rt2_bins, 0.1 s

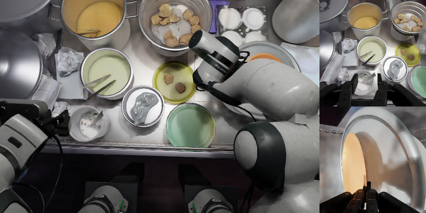R 590 -373 228, -13 -74 -66, 12 65 -75, 3. L 345 274 593, 48 1 -88, -2 -100 -3, 44. Camera 307 -11 1113, 13 2 -99, 3 -100 -1

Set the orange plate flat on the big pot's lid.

0 128 129 125 128 128 128 254 128 128 128 128 128 128 128
